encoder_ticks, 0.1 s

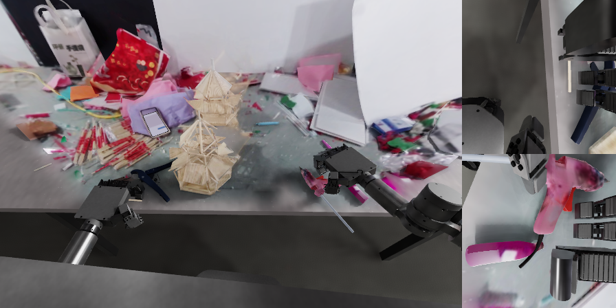R joints -82 58 -139 102 131 23 66, 515 -287 34, 0 0 -100, -100 7 0, 56, tips -59 -59 141, -74 -124 141, -50 -142 139, -6 -90 64. L joints -44 -115 -112 119 -112 -35 -59, 345 345 36, 1 -24 -97, 89 44 -10, 69, tips -59 73 135, -71 149 128, -49 176 130, -11 105 32. Torso joints 0. Base. Head 5 50. Camera 61 6 679, 64 7 -76, 9 -100 -1
1117,2711,467,3210,3541,2310,2794,56,-59,-59,141,-74,-124,141,-50,-142,139,-6,-90,64,1552,743,770,3406,771,1654,1374,69,-59,73,135,-71,149,128,-49,176,130,-11,105,32,0,0,0,2048,2105,2616

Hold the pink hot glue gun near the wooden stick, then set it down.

1116,2715,469,3205,3537,2306,2795,57,-59,-59,141,-74,-124,141,-50,-142,139,-6,-90,64,1552,743,770,3406,771,1654,1374,70,-58,73,136,-70,148,128,-49,176,130,-11,105,32,0,0,0,2048,2104,2616
